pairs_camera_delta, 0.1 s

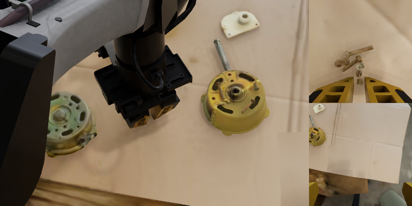R 295 -39 465, 6 6 100, 100 1 -6, 94. L -10 13 797, 4 54 84, 89 -40 21, 10. Camera 705, -6 -51 -86

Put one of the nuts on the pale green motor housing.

R: position x=+0 y=+0 z=+0 rotation rx=+0.1 ry=+0.0 rz=+0.0 | L: position x=+1 y=-1 z=-1 rotation rx=+0.5 ry=+0.1 rz=+0.4 grip=-10
